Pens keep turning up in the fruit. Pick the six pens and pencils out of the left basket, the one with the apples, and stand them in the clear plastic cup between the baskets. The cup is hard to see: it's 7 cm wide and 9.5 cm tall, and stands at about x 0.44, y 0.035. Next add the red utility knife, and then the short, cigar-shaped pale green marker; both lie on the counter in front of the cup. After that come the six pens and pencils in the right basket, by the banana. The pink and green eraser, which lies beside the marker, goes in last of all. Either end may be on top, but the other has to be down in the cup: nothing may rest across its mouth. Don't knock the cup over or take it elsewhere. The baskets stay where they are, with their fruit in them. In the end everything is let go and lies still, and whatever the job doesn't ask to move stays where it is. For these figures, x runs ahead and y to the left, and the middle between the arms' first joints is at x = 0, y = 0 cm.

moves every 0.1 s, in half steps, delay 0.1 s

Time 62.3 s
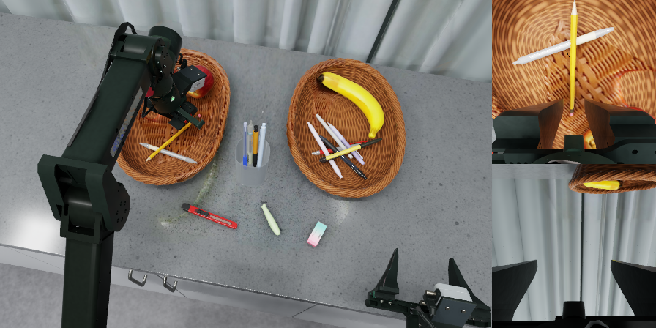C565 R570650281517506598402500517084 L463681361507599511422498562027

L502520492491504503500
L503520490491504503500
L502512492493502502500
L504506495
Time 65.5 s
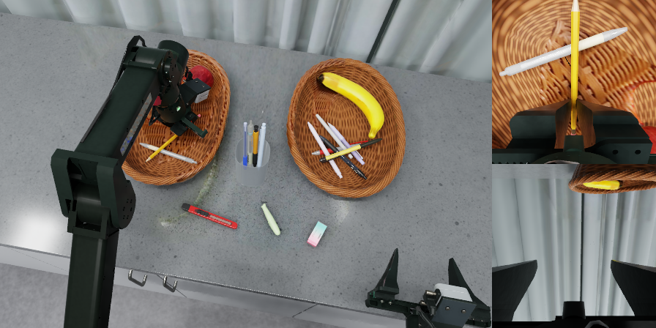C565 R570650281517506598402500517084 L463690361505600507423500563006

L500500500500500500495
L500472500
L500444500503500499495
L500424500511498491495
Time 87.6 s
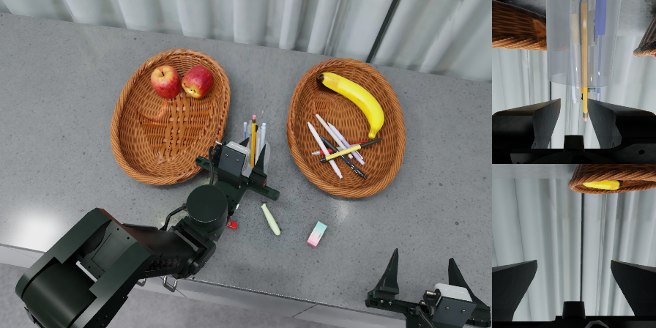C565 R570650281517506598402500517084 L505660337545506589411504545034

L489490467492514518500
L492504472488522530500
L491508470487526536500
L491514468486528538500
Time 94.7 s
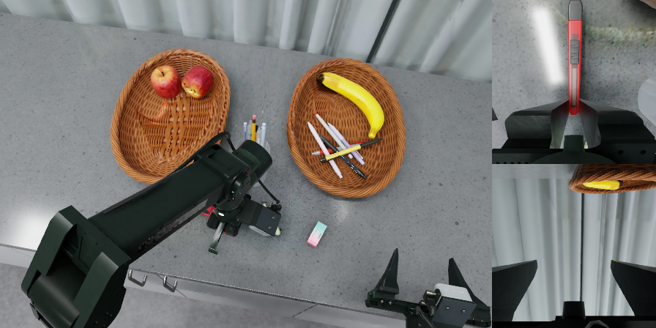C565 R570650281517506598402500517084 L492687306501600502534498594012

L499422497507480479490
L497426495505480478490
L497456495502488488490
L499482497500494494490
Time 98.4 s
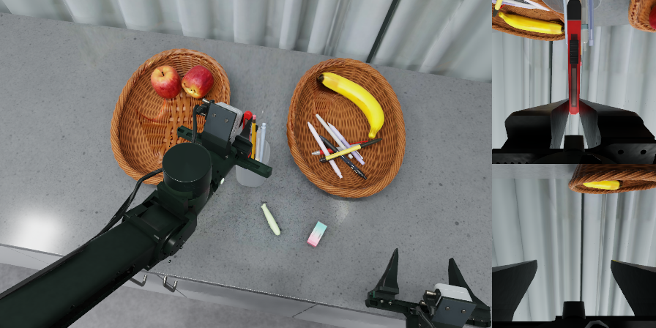C565 R570650281517506598402500517084 L502638339547519586412505547012

L494556511505496497490
L492562506
L492548506507496498490
L496538505508496496490
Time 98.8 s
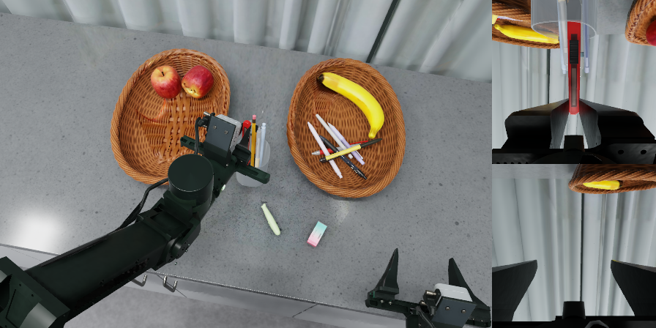C565 R570650281517506598402500517084 L501650340546518587411505546012

L496530505507498498490
L495512503505498497490
L495508503505498497490
L495510503505496497490
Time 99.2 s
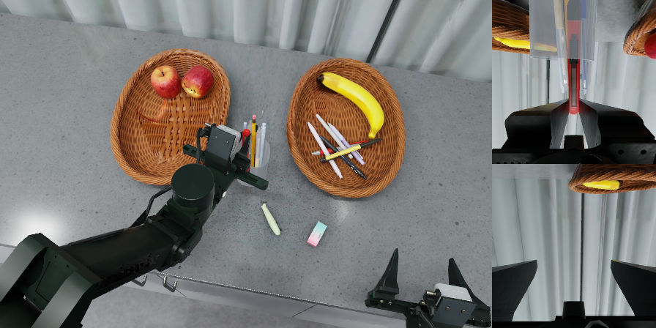C565 R570650281517506598402500517084 L501656340546517587411505546012

L496516501
L495510503
L495508503
L495508503
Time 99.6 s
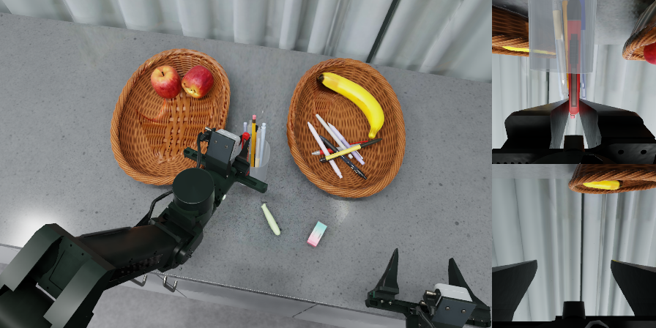C565 R570650281517506598402500517084 L501660340546517587411505546012

L495508503
L495506503
L493502502
L493496502
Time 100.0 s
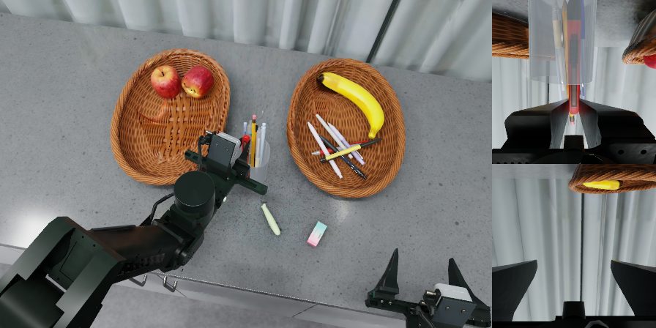C565 R570650281517506598402500517084 L501662340546517587411505546012

L495494503
L495494503
L495494503
L495494503
L495496503
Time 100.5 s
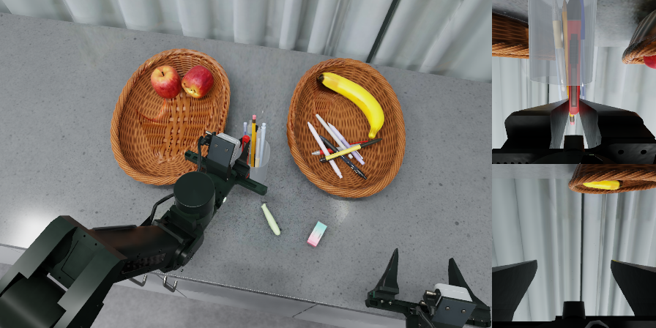C565 R570650281517506598402500517084 L501662340546516587411505546012

L496498501
hold
hold
hold
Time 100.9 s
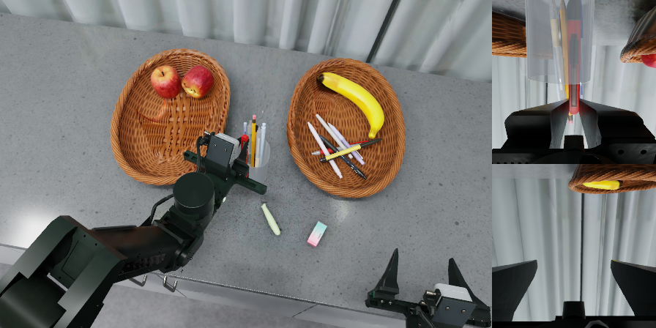C565 R570650281517506598402500517084 L500662340545515588411505545012

hold
R474510511492492500460 L500500500500500500514
R447520523484486497460 L500500500500500500514
R437520526482484497464 L500500500500500500511
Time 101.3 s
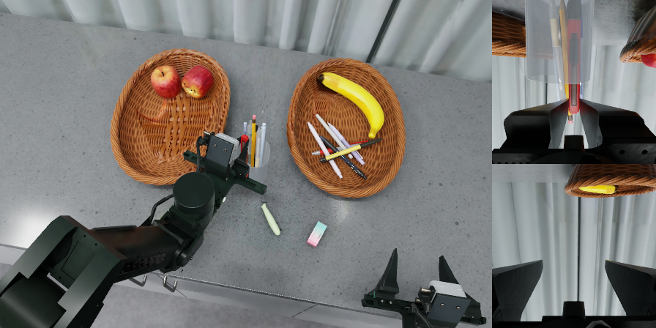C565 R567652282513510599401501513062 L500662340545515588411505545019

R442512526484488497483 L486486479
R441512528484486497493 L474472456
R441514528484486497500 L470464449
R439514527484486499500 L458478453497496501500
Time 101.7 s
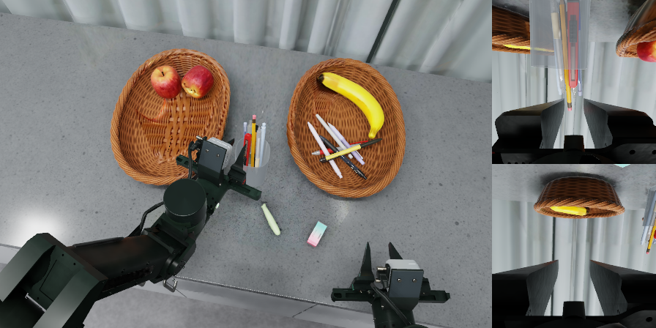C565 R554656287502524597400505500035 L497657335545514588411505544024

R439514529484486499500 L446492460497492503500
R439516529485486500500 L440496464496488505500
R439518529484484499500 L436498471497488503500
R434516530484484499500 L431502474497488503500
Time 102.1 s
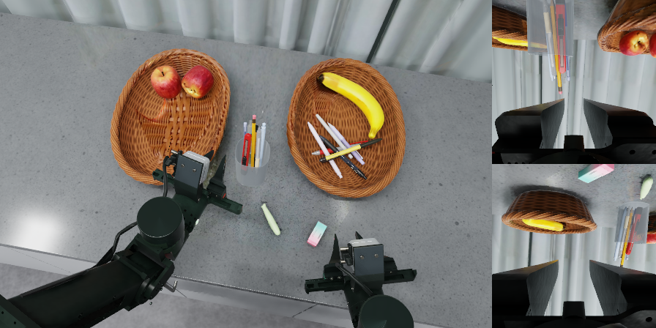C565 R542660292492536593401507489035 L487654328540515591408505539024

R434516530483482501500 L430508476494490505500
R433522527481482500500 L435504473496490505500
R431526526479482500500 L435504473497492503500
R433526525480482498500 L437506474497492503500
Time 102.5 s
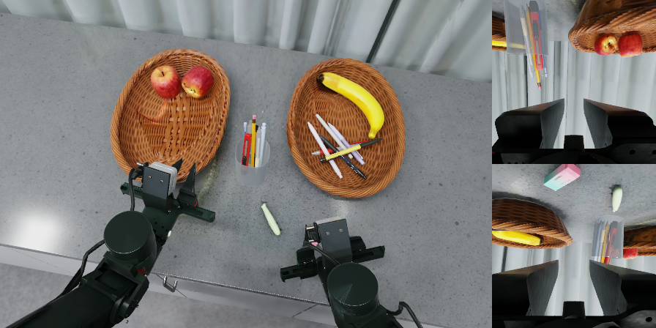C565 R528665298482549585403506476035 L471653322530516594405504530024

R441540521480482498500 L435504473497492503500
R448552517478480497500 L435506473494492505500
R453556517480480498500 L437506474494492505500
R465562512484482499500 L438508472494492505500
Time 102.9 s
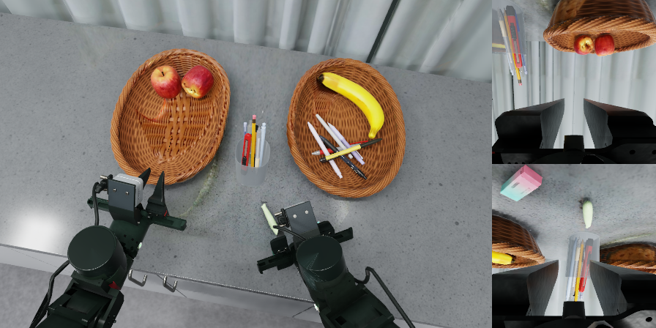C565 R519673301474560576406504465035 L459653318523517596403503523024

R481570507486484498500 L438508472497494503500
R488566505488486498500 L443506474497494503500
R492542504492490500500 L468506482
R495518503 L475504486497500503500
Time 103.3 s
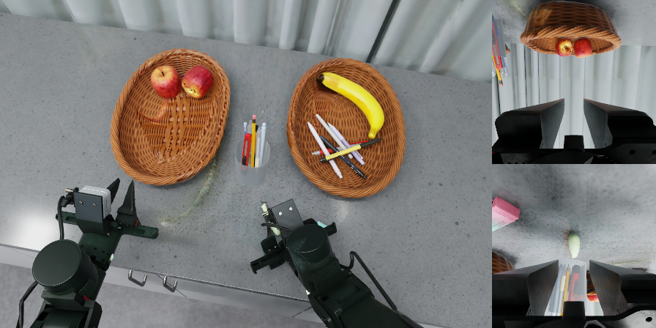C565 R515685302468567567410501457035 L447653314516518597401501516024

R499502504 L475504486497498501500
L473502487
L478502489497500501500
L487500489
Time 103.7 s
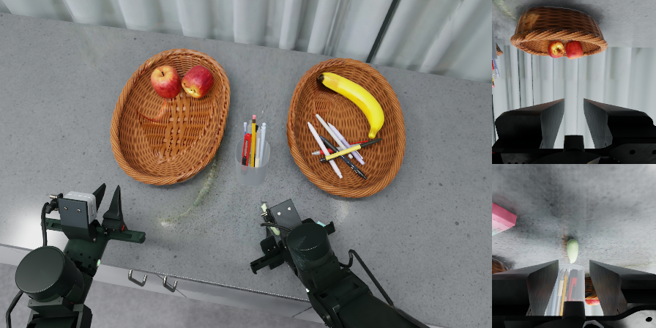C565 R515686303467568566410500456035 L441654312513519597401501513024

L490500491497500501500
L490498493
L489498494
L491496495502502501500
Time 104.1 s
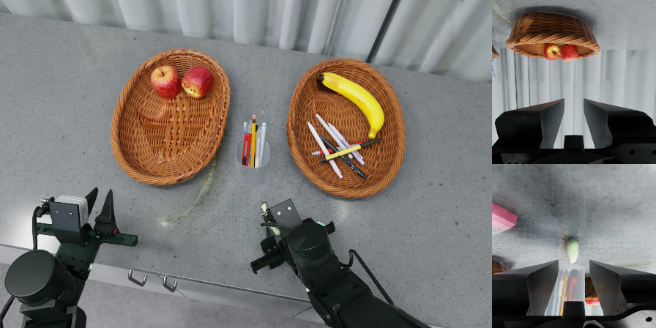C565 R515686303467568566411500455035 L438654310511521597401501511024

L493494496
L499494497
L503496497
L505498497
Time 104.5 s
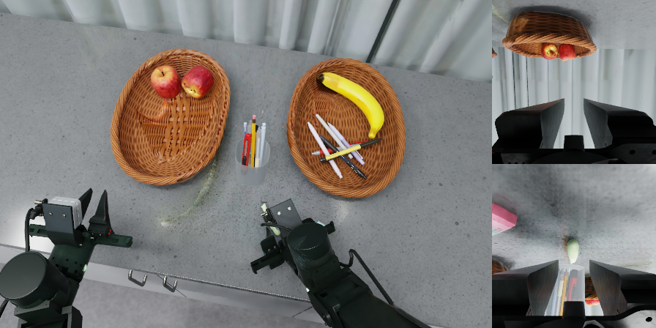C565 R515686303467568566411500455035 L436654310511520597401501511024

L504498499
hold
L504498499
hold
hold
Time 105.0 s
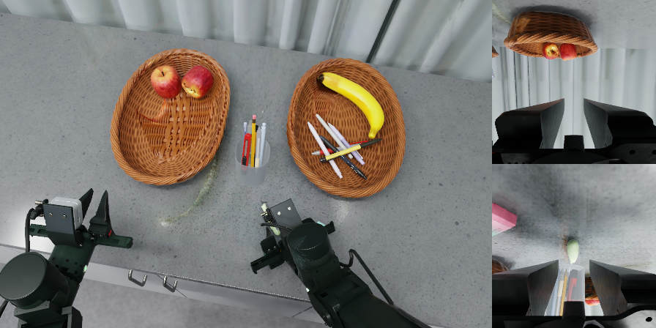C565 R515686303467568566411500455035 L437654310512520597401501512024

hold
hold
R501506498
R501512498
R501516496
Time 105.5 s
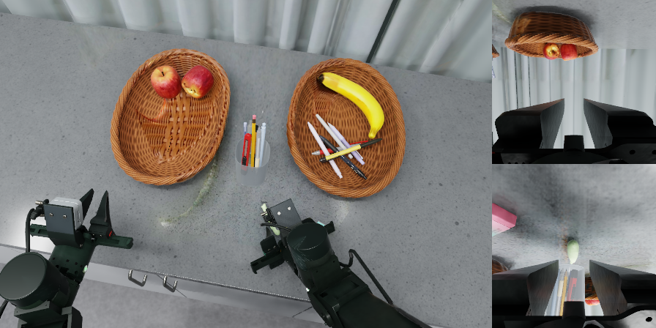C565 R515686303467568566411500455035 L437654309512520597401501512024

R501512498
R501512498
R501514498
R501516498
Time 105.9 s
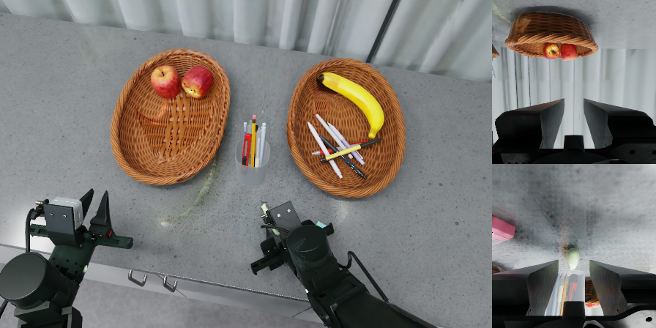C565 R515689303467568566411500455035 L437654309512520597401501512024

R501510498
R501512498
R501514498
R501518498
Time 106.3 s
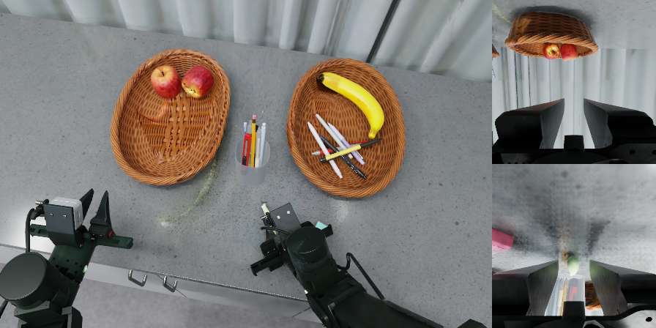C565 R515691303467568566411500455035 L437654309512520597401501512024

R500500500
R500500500500500500500
hold
hold
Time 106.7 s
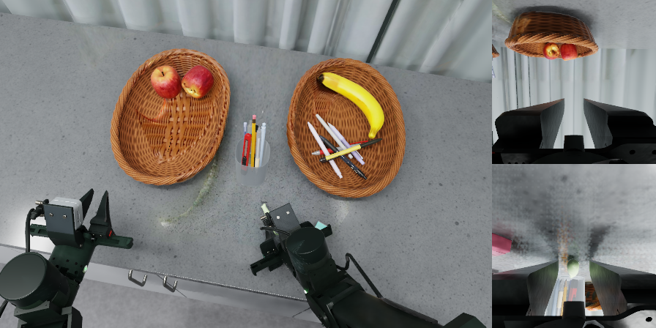C565 R515691303467567566411500455035 L437654309512520597401501512024

R501502498500500500466
R501502498500500500466
R501502498500500500480
R501502498500500500489
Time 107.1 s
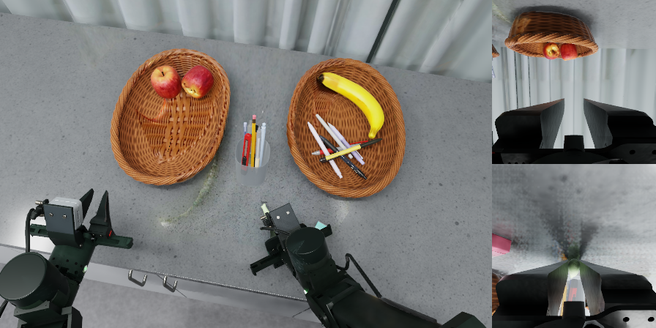C565 R515691303467567567411500455013 L437654309512520597401500512024

R501502498498500499489
R501502498498500499489
R501474498
R501444498499498497490
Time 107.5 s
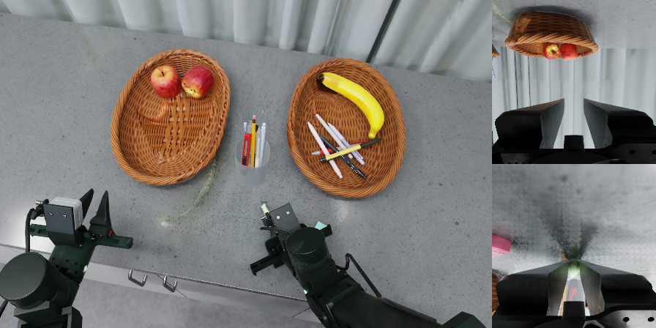C565 R515691303467567566411500455013 L437654309512520597401500512024

R499426502503488490490
R501428498503480484490
R502432494500476479490
R501430496500476479490
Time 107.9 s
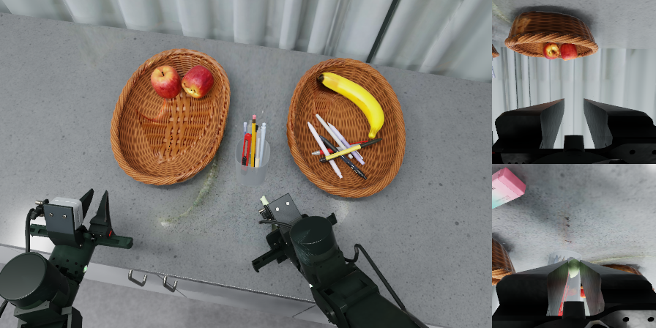C565 R515678303466568565414506449013 L437654309512520597401500512024

R501460496500484485490
R502488494498492493490
R501502496
hold
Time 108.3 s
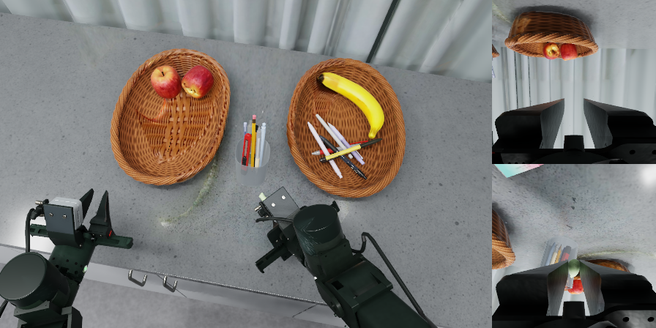C565 R515671303465571562420512441013 L437654309512520597401500512024

R499494502
R499494502
R499494502
R497496501
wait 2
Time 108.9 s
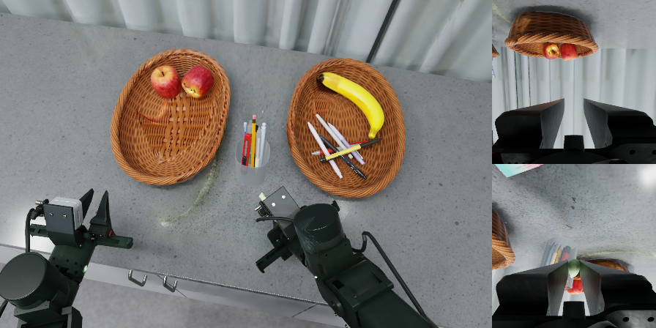C565 R515671303465571562420512441013 L437654309512520597401500512024

hold
R496492505503488490490
R493486510504476480490
R491484514505468472490
R494490511503466470490
R495492509503464470490
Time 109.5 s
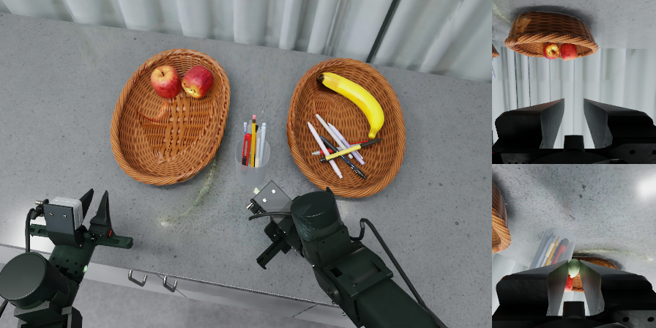C565 R513667305464572559431523431013 L437654309512520597401500512024

R494492506503464470490
R493490508503464470490
R493490508503464470490
R494490506501464471490
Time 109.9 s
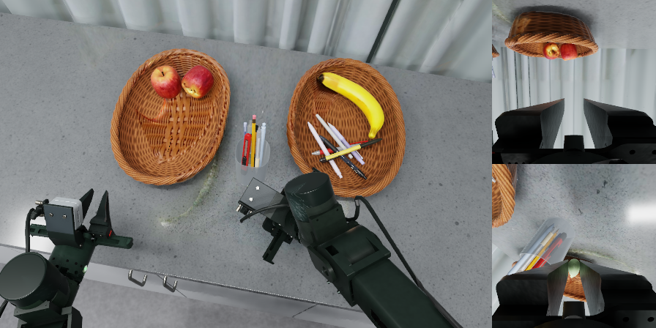C565 R512664308466577554453536419013 L437654309512520597401500512024

R494492506501464471490
R494492506501464471490
R494492506501464469490
R494492506503464470490
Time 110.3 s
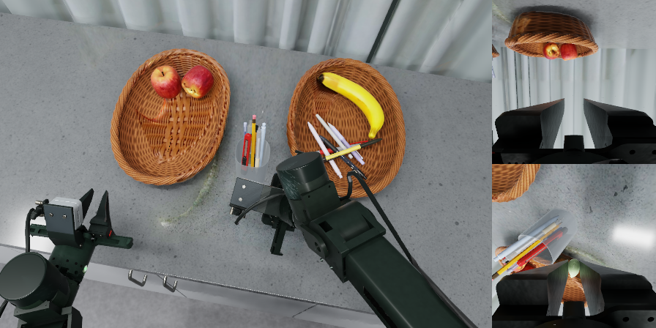C565 R511661311468581549478544413013 L437654309512520597401500512024

R494494506503464470490
R496494507501464469490
R495492509501464469490
R496492507501466469490
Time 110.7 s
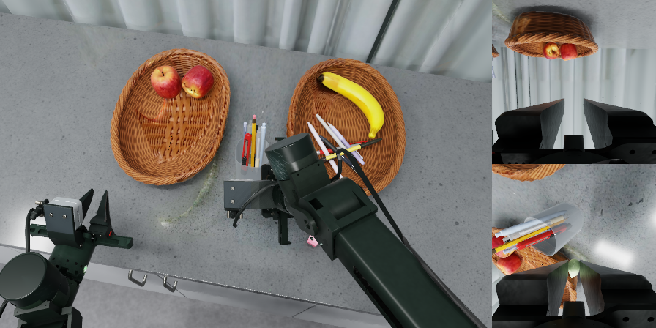C565 R509657314472585545506548413013 L437654309512520597401500512024

R496494507502466467490
R496492507502464467490
R498494508501464469490
R498494508501464469490
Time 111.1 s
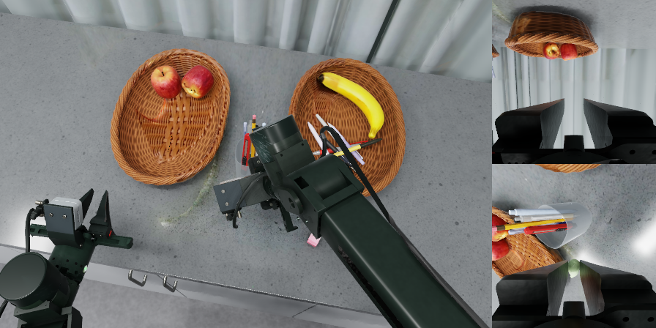C565 R507654316478588543533548419013 L437654309512520597401500512024

R498494508501466469490
R498494508502466467490
R498496508500466466490
R497498510500464466490
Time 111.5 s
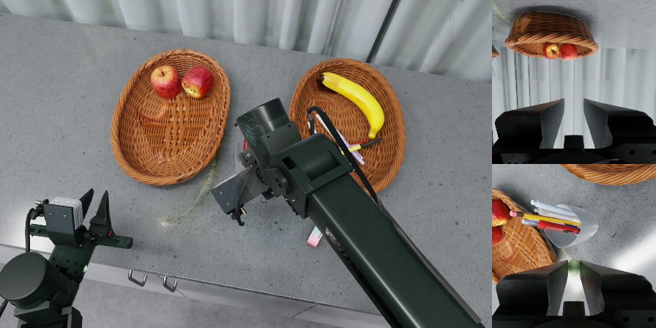C565 R506650320485590542557543430013 L437654309512520597401500512024

R497498510499464468490
R499498510499464468490
R499498510500466466490
R498500512500466466490
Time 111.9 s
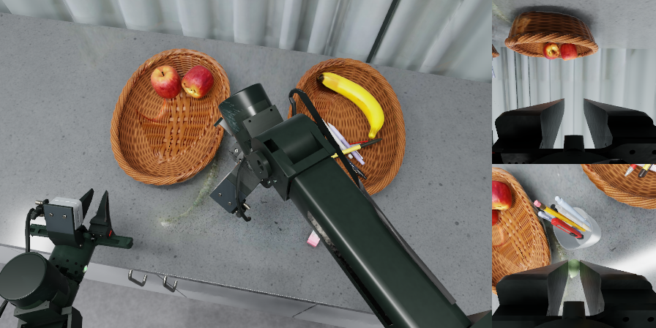C565 R504647324492590542580531448013 L437654309512520597401500512024

R500502513500464466490
R502504515500464466490
R502506515500464466490
R501508517500464466490
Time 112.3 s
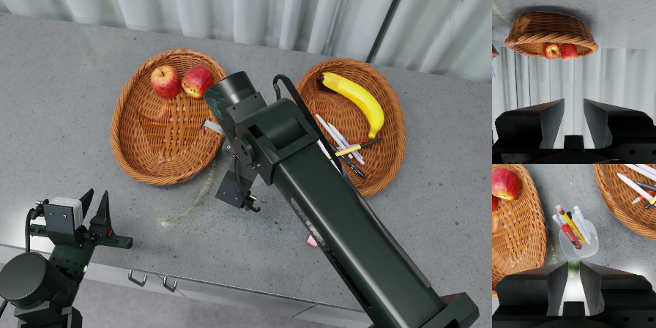C565 R503645328499590544593517468013 L437654309512520597401500512024

R503510518500466466490
R500528525500472473490
R500544534499478477490
R500564525498486485490
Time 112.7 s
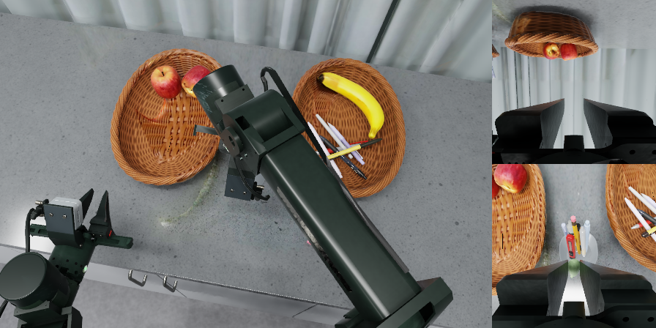C565 R502647333504589546599503486013 L437654309512520597401500512024

R505576512497494491490
R503550503
R501540503
R503548497
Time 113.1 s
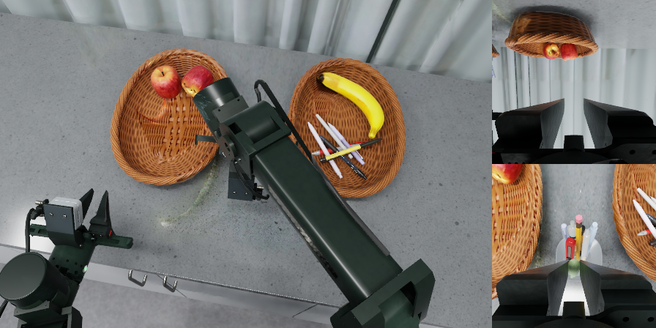C565 R502656335506589546599499489013 L437654309512520597401500512024

R501552496
R501532496
R501524496
R501524496
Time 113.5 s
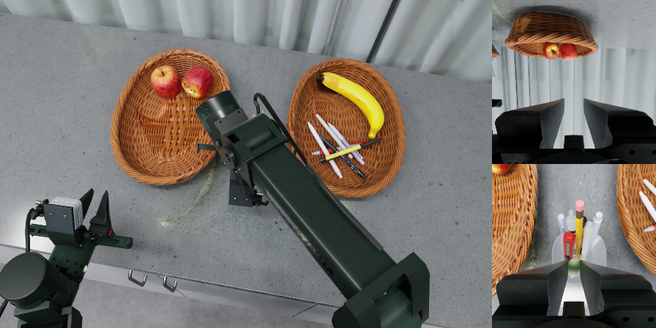C565 R502663335506589546599499489013 L437654309512520597401500512024

R501528496
R502526494
R502524494
R502524494
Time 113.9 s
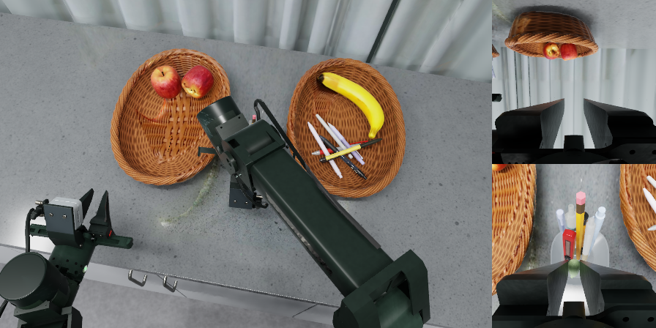C565 R502667335506589546599499489013 L437654309512520597401500512025

R502524494
R502522494
R502516494
R502510494
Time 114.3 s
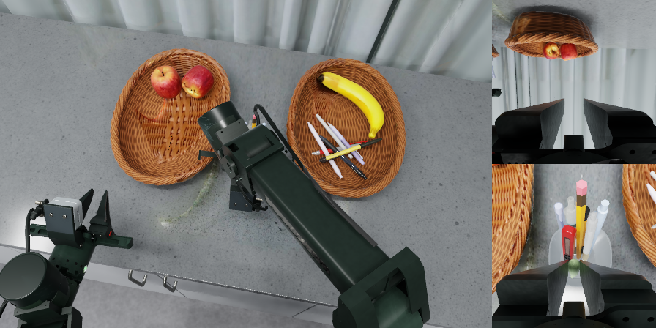C565 R502669335506589546599499489013 L437654309512520597401500512025

R502508494
R502510494
R504508495
R503508497
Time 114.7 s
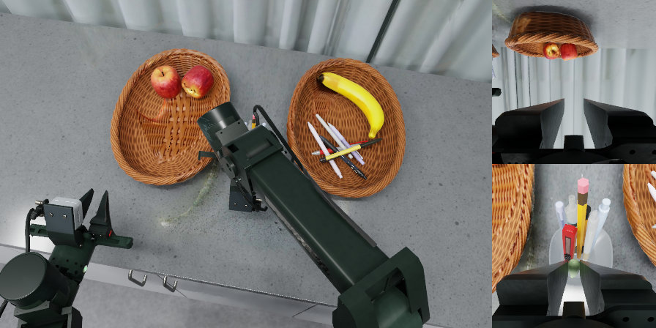C565 R502670334506589546599499489013 L437654309512520597401500512025

R501506496
R501504498
hold
hold
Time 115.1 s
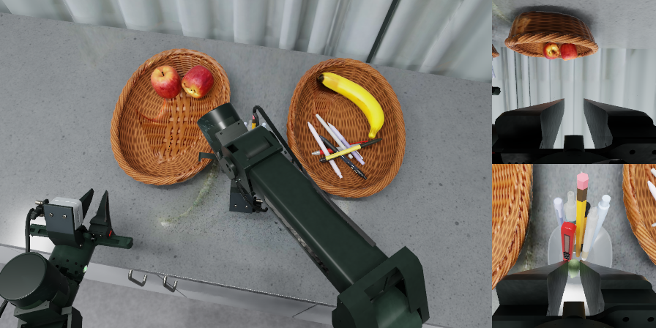C565 R502670334506589545599499489013 L437654309512520597401500512025

hold
hold
R500500500500500500518
R500500500500500500518
R500500500500500500514
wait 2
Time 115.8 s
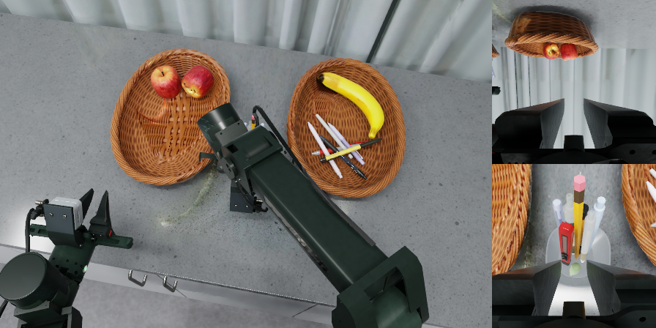C565 R502670334507589545599498489029 L437654309512520597401500512025

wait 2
R500462485499506502500
R499424470497512503500
R526422477494526506500
R552442487491536508500
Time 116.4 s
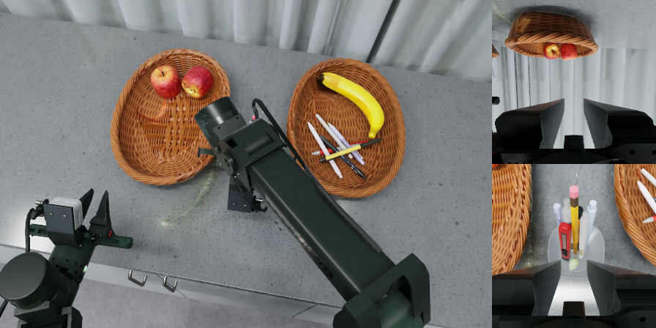C565 R502663332507590544599500484029 L437654309512520597401500512025

R579480504487542507500
R586500514487542507500
R554508509492528506500
R549508509492528506500
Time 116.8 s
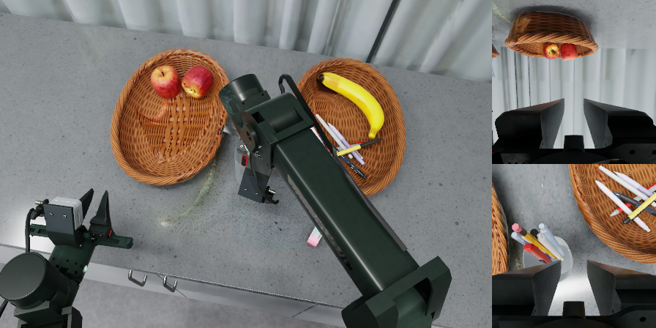C565 R515658333513592536592502461029 L437654309512520597401500512025

R558504514491532508500
R547504511492526506500
R557506512492528506500
R560506515491532508500
